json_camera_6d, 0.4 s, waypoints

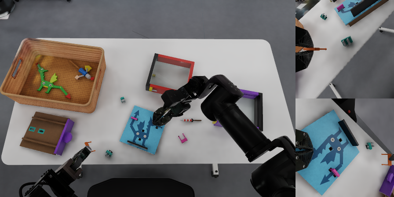R 31 98 872, -58 58 57, -49 -81 32, 0. L -228 186 795, 19 -35 92, -74 56 36, 5. Camera 872, 2 -39 -92
{"right": {"position": [0.031, 0.098, 0.872], "rotation": [-0.649, 0.097, -0.755, -0.493, -0.809, 0.320], "gripper": 0.000}, "left": {"position": [-0.228, 0.186, 0.795], "rotation": [0.645, 0.749, 0.152, -0.741, 0.564, 0.364], "gripper": 0.005}}

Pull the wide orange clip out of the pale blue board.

{"right": {"position": [0.033, 0.101, 0.875], "rotation": [-0.654, 0.094, -0.751, -0.493, -0.805, 0.329], "gripper": 0.000}, "left": {"position": [-0.234, 0.193, 0.804], "rotation": [0.648, 0.746, 0.153, -0.739, 0.568, 0.362], "gripper": 0.000}}
